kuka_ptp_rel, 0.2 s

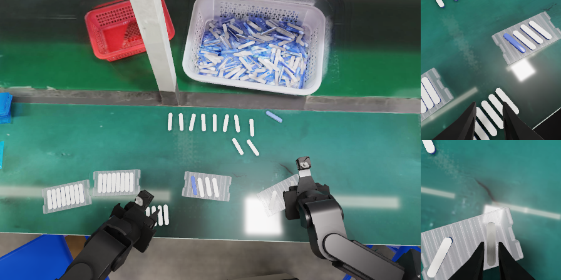R joints -33 30 60 -97 -43 -51 66, 449 -161 27, 41 2 -91, 6 -100 0, 15. L joints 39 -51 -68 101 58 7 -37, 439 192 66, 48 -41 -77, -65 -76 0, 28. Camera 354 59 896, 28 -3 -96, -10 -99 0

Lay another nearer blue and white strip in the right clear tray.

R: PTP_REL {A1 -1.70, A2 0.90, A3 0.14, A4 -2.29, A5 0.99, A6 -1.15, A7 3.15}
R: GRIP(17.2)
L: GRIP(28.4)
